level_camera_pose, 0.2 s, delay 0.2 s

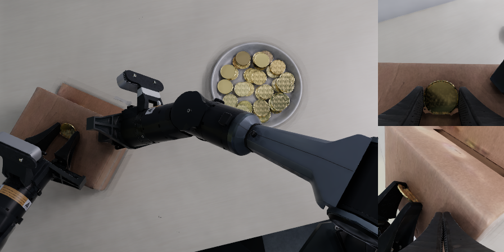R -157 653 121, -77 64 -1, 64 77 0, 0. L -231 649 121, 38 44 82, 91 -1 -41, 32. Camera 769, 0 98 21, 100 0 0
R461663280423564499564577500000 L442662280538544582591499459032

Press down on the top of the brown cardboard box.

L442663279538544581590500457029
